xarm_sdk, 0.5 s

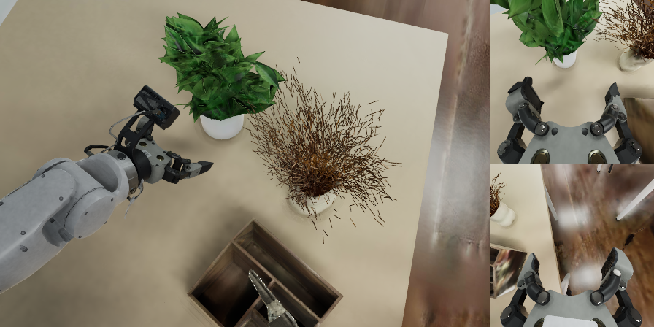R 462 -244 193, 81 13 -58, 14 -99 -3, 121. L 507 348 135, 84 -4 -54, -4 -100 0, 120. Camera 236 7 905, 36 27 -90, 60 -80 0
right.set_servo_cartesian([462.3, -243.6, 193.4, -177.4, -54.8, 5.9])
right.set_gripper_position(850)
left.set_servo_cartesian([506.9, 348.3, 135.0, 179.8, -57.3, -2.3])
left.set_gripper_position(843)

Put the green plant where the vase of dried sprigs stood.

left.set_servo_cartesian([518.7, 368.0, 121.2, 179.1, -58.9, -0.3])
left.set_gripper_position(850)
